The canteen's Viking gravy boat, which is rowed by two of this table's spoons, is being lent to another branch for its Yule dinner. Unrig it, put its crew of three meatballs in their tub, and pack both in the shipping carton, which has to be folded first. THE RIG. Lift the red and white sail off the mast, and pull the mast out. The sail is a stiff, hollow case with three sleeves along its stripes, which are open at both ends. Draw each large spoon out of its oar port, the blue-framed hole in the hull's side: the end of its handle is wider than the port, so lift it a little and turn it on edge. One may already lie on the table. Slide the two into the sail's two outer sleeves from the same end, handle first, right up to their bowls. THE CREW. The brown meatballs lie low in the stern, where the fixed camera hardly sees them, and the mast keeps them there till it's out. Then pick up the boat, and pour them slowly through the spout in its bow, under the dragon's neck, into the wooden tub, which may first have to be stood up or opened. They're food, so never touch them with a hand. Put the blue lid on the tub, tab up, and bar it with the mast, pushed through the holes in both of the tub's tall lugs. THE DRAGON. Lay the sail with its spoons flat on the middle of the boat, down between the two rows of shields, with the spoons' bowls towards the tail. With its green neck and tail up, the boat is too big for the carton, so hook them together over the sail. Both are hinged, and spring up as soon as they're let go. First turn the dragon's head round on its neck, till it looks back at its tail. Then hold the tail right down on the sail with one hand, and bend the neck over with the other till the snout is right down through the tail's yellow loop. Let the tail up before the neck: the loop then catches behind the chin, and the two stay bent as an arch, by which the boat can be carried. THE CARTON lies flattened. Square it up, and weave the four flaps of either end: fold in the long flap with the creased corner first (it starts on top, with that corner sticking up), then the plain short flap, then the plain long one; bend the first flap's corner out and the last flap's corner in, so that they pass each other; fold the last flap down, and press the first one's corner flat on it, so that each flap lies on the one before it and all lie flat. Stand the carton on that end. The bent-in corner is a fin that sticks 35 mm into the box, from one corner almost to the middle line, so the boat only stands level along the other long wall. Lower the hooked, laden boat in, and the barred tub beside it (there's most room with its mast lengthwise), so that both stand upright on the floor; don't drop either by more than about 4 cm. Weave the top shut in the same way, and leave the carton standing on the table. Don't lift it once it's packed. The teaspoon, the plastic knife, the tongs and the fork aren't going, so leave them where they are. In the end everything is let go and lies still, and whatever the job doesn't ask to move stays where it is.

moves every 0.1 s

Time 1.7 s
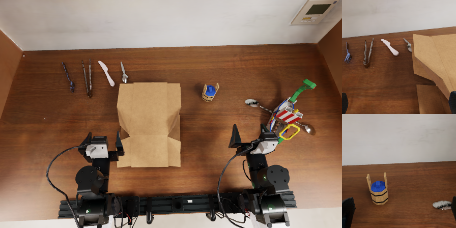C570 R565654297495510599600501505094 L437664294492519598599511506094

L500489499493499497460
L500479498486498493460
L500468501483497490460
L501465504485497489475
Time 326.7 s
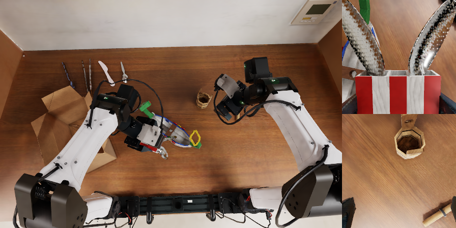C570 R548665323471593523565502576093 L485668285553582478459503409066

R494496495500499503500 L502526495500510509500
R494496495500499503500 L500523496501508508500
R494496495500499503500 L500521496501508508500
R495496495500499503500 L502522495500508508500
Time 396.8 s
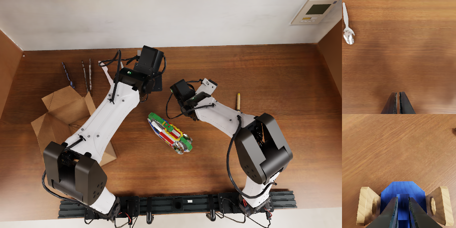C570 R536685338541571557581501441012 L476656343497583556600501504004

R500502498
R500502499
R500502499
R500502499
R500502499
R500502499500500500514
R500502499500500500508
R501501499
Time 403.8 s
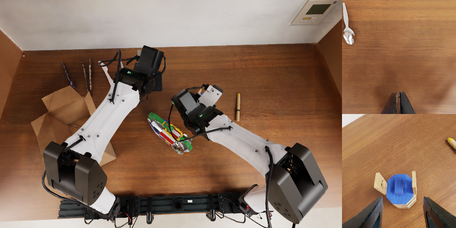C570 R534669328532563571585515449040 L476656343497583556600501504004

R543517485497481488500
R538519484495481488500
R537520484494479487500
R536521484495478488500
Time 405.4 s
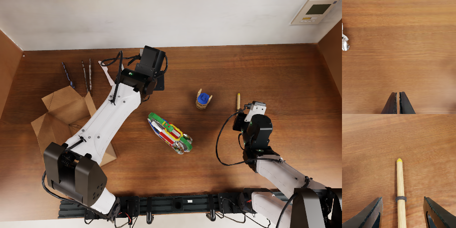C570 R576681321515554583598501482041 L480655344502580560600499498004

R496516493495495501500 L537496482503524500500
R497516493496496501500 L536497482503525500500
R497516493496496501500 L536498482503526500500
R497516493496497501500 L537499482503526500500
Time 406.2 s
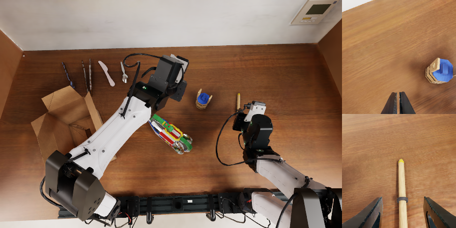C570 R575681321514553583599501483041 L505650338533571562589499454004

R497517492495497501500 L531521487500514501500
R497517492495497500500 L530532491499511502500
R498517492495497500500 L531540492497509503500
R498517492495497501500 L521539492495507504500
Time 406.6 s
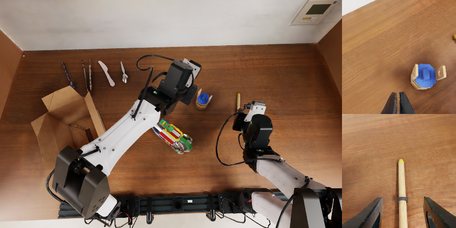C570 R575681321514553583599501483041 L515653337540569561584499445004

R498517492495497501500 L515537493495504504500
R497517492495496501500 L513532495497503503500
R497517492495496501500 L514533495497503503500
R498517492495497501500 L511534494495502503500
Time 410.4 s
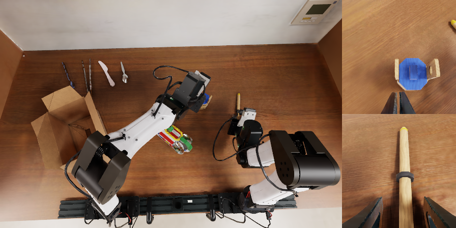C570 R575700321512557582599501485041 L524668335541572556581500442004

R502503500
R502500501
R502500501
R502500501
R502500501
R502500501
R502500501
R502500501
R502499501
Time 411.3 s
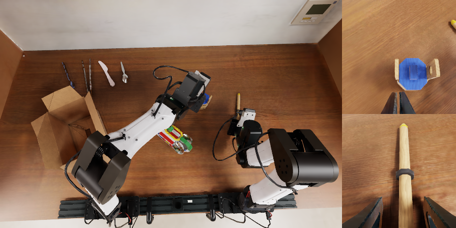C570 R575701321512557581599501485041 L524668335541572556581500442004

R502499501
R501499501
R501499501
R501499501
R501499501500500500460
R501499501500500500460
R501499502500500500485
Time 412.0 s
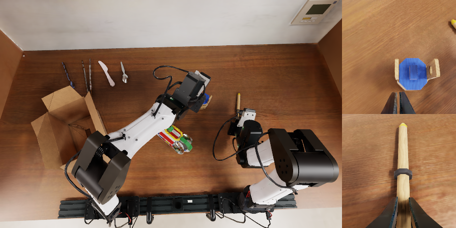C570 R575701321512557581599501485012 L524668335541572556581500442004

R500499501500501500490
R500499501500501500490
R500499502500500500490
R501499502
R500499502
R500499502
R500498502
R500499502
R500498502
R500498502
R500498502
R500498502
R500498502
R500498502
R500498502
R500498502
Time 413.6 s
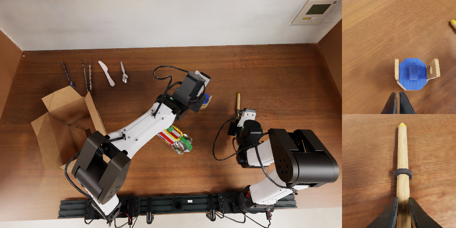C570 R575701321512557581599501485012 L524668335541572556581500442004

R500498502
R500484502 L502503502500500500518
R500470502 L505507505500501500518
R500463500503492500490 L506510508500501500509
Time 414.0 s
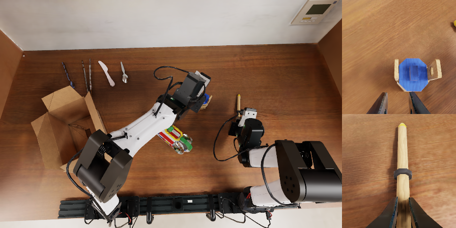C570 R575697319512561578599500485012 L524670336540572556581500442021

R500459504507485501490 L508509509
R498468504506478501490 L509504510
R492475503505473501490 L510499512
R488478503505470500490 L510495513502501498500
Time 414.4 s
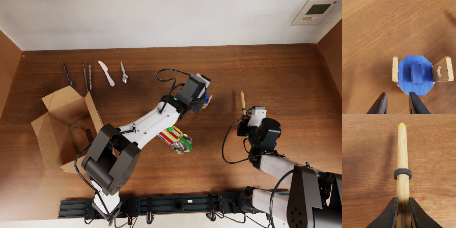C570 R578690318499560580600503499012 L526676337539574555581500442021

R486478503506468500490 L510494514503501498500
R486476503507467500490 L510495513503501498500
R487475503508467500490 L510497513503502498500
R487474502510467500490 L510497513502502498500
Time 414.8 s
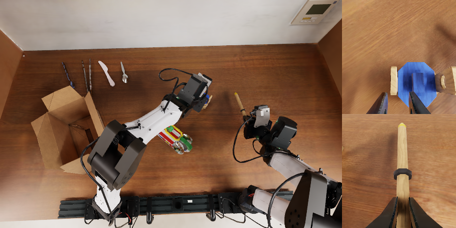C570 R578687316477561576597506525012 L528679340539574555581500442021

R488473502511467500490 L510497513502502498500
R488475501510468500490 L509493510503502498500
R490477500510468500490 L507490508503501498500
R491478500511469499490 L506487507503501498500
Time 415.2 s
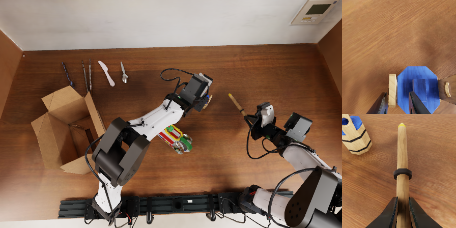C570 R576683315455560566586510550012 L529681341539574555581500442021

R493478501512469499490 L505487507503501498500
R494480501513469499490 L505488506502502498500
R496482502514470498490 L505488506502502498500
R494491504516476497490 L506488506502502498500
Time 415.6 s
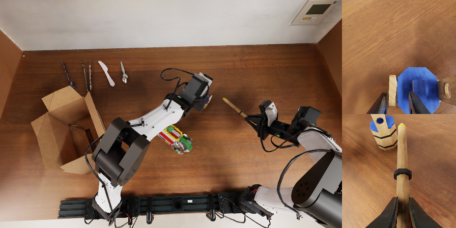C570 R574679313436557552569512571012 L529680341540574555581500442021

R492498505516483497490 L506488506503501498500
R490503503511489499490 L505489505502501498500
R490504501507493501490 L505490505502501498500
R489506500504495502490 L505490505502501498500
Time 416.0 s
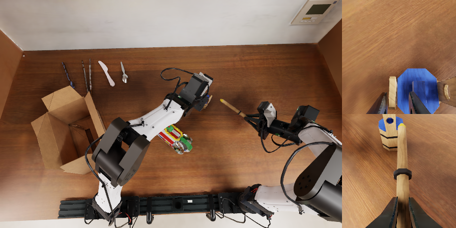C570 R574679313434555551562502578012 L529680341540573555581500442021

R488507500503495503490 L505490505502501498500
R486510497501495504490 L504490505
R485511496500495504490 L504490505
R486509497501496504490 L504490505
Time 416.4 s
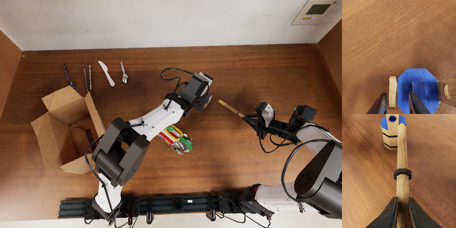C570 R572681314433555549560501580012 L529680341540573555581500442021

R488507497501497504490 L504490505
R490505497500497504490 L505490505
R490504497500498504490 L505490505
R491504498500498504490 L504492503
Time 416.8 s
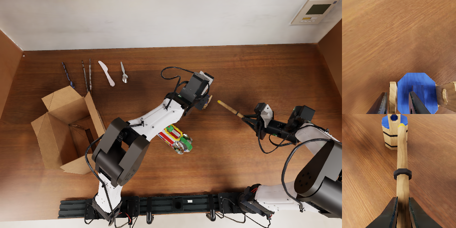C570 R572681314433555549559500581012 L530679342540573556581500442021

R491504498500498504490 L502495502
R491503498500498504490 L502496502
R491503498500498504490 L502496502
R491503498500498504490 L503496502
R491503498500498504490 L503496502
R491503498500498504490 L503496502
R492503498500498503490 L503496502
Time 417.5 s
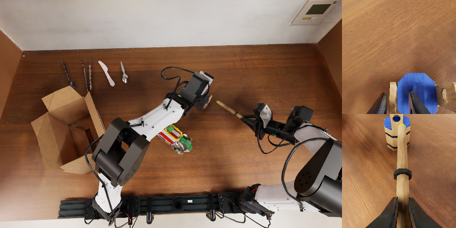C570 R571682313431554548558501581012 L530678342540572556581500442021

R495502498 L502496502
R497501499 L502496501
L501498500
L501498501
L501498501
L501498500
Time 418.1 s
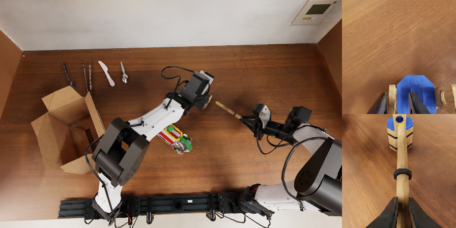C570 R570682313430553548558502582012 L530678342541572556581499442021

hold
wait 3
R498502501
R495504502
R496503501
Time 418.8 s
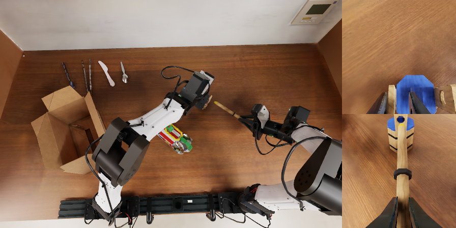C570 R569683313430553548557500582012 L530678342541572556581500441021

R495503501498501502490
R495502503
R495502502497501502490
R495501502497502502490
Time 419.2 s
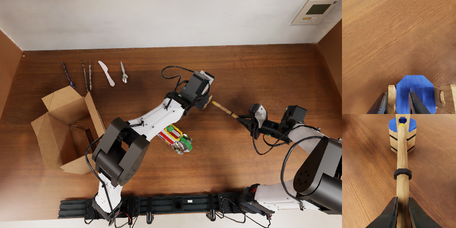C570 R567684314430552548556500583012 L530678342541572556581500441021

R495501504497502501490
R496500503497502501490
R498500501497502501490
hold
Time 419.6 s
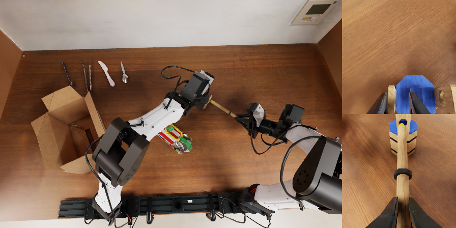C570 R565684315429552548556501583012 L530678342541572556581500441021

hold
hold
hold
R502499501
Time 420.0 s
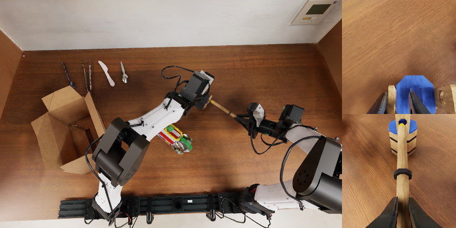C570 R565684315429552548557503582012 L530678342541572556581500441021

hold
hold
hold
hold
R501499501
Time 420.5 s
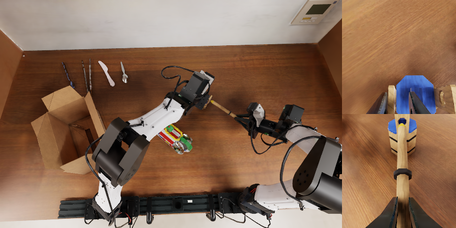C570 R565684315429552548557503582012 L530678342541572556581500441021

hold
R501498501
R501498501
R501498501
R498498503
R495497505
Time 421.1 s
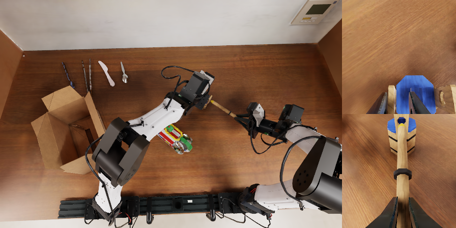C570 R565684316430553548557503582012 L530678342541572556581500441021

R493498506
R492498505
R491499504
R491498505
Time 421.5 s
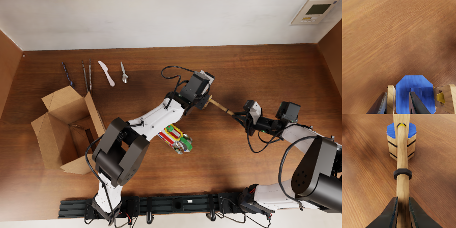C570 R563684318430552548557501582012 L530678342541572556581500441021

R488499507
R486499508
R485499509
R485499509497502501490
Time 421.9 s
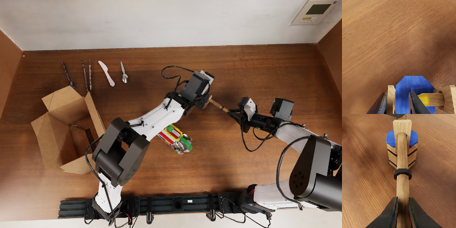C570 R558684321429552548556500583012 L530678342541572556581500441021

R487499508497502501490
R488500507497502501490
R490501506
R490501506
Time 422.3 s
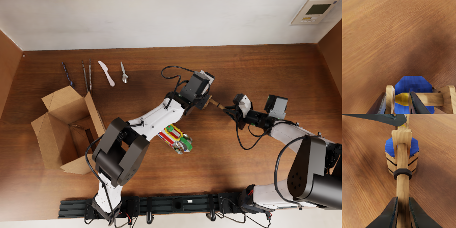C570 R554683324430553548557500582012 L530678342541572556581500441021

R490502506
R489502507
R488502508
R487502508
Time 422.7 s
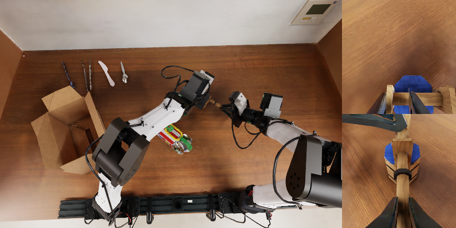C570 R550683327431554548558500582012 L530677343541572556581500441021

R488502507
R492502506
R494502506
R494502507
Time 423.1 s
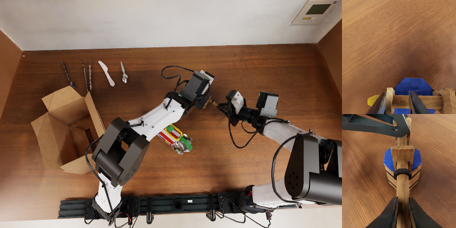C570 R548683328430553548558502582012 L530677343541572556581500441021

R492501508
R492501509
R493501509
R496501508
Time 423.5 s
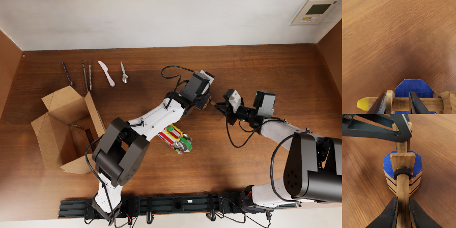C570 R546683329430553548558502582012 L530677342541572556581500441021

R498501507
R499501506
R499501506
R499501506
R499501506
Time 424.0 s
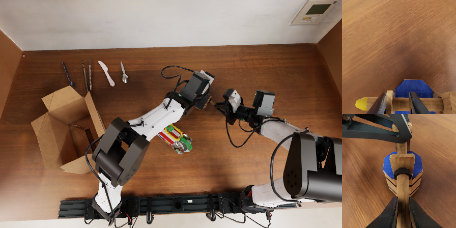C570 R545683329430553548558503582012 L530677342541572556581500441021

R499501506
R500501505
R500501503
R501501502
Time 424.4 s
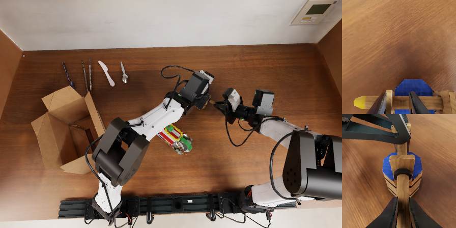C570 R545684330430553547557503582012 L530677343541572556581500441021

R501501502
R501501502
R501501502
R501501502
R501501502
R501501502
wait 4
R501501500500500499520
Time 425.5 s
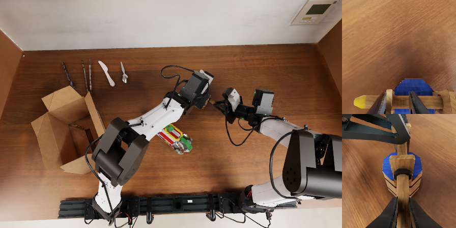C570 R545684330430553547557503582013 L530677343541572556581500442021

R501500500500500499520
R501500500500500500515
R499497499
R498496498
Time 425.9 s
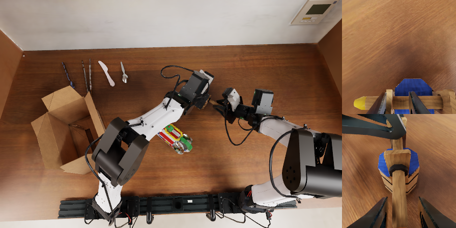C570 R546685331431555548558502581030 L530677343541572556581499441021

R498495498
R498495498
R498495498
R498495498
R498495498
R498495498
R498495498
R498495498
R499496499
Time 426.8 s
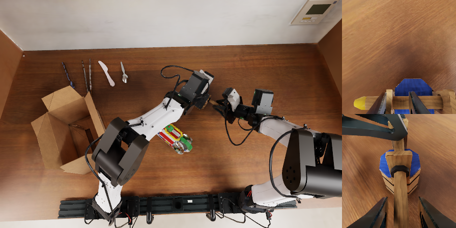C570 R545685330430554547558503582030 L530677343541572556581499441021

R499497499
R500497500
R500498500
R501498500
R501498500
R501498500
R501498500
R501498500
R501498500
R501498500
R501498500
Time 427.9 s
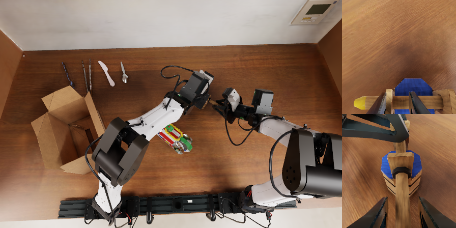C570 R545684330430553547557503582030 L530678343541572556581499441021

R506490496 L497490497500500500512
R512482491 L495480494500500500512
R521473490502504499500 L493472493502506502506
R528469491503507498500 L493465496505512503500
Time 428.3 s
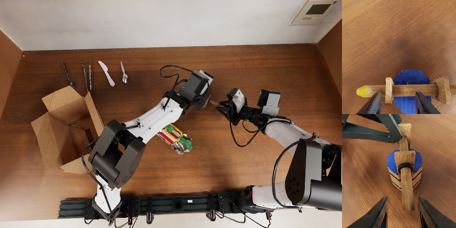C570 R549679326431554547559506580030 L528675340541574553579500439033

R532474491501513498500 L495472500506518506500
R533481491499518498500 L495481504507521508500
R534489488495522498500 L496484509508523508500
R536498484490525499500 L499483510509525507500
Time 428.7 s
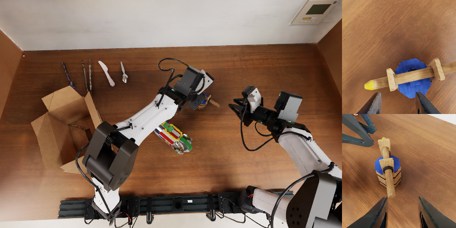C570 R559668324441554560572501570030 L526672339545576547565508425033

R538502484489526499500 L500485510509525507500
R539502485489527499500 L500489510509526508500
R539502485489528499500 L500494509508526509500
R539502485489528500500 L500498510507526509500
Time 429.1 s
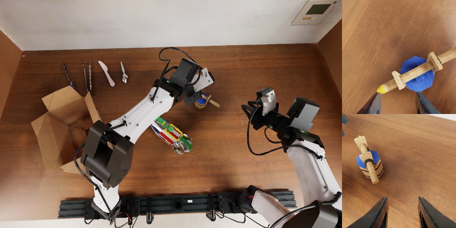C570 R570663320457558569586503550030 L525668340549577540544517412033

R540502485489529500500 L499502509507526509500
R541502485489529500500 L499502509507526509500
R542499486490529499500 L499501510507526509500
R543495488492529498500 L499501510507526509500
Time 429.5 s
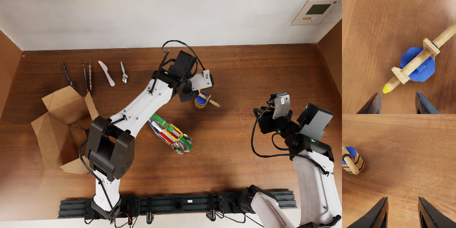C570 R581661314476565572596507526030 L524668341550581530520524405033

R545490490493529497500 L499501510507526509500
R546486490494529497500 L498502510507526508500
R545487490494529497500 L498502511508525508500
R542488490495527497500 L498502510507523507500
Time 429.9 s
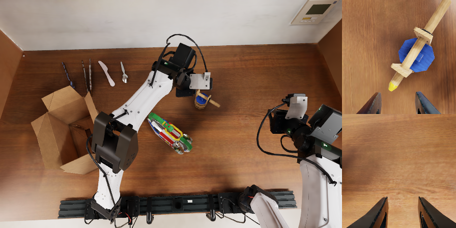C570 R592657310495569572600506501030 L523668341548585522494528404033

R535491492495522498500 L499503509506519505500
R531493492496520498500 L500503509505516504500
R527494493496517498500 L499504508504514504500
R525495493496516498500 L499504508503512503500
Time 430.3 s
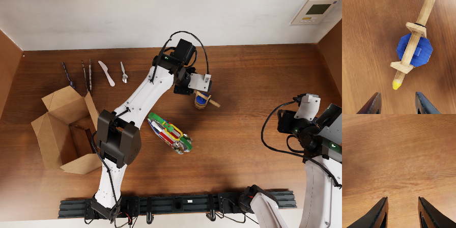C570 R598654308507572569599505485030 L522667342547587518477531408033

R523495495497514498500 L499504508503510503500
R521496496498513498500 L499505508502508502500
R519498495497512498500 L499505507502507502500
R515499496497509499500 L497506508502512504500
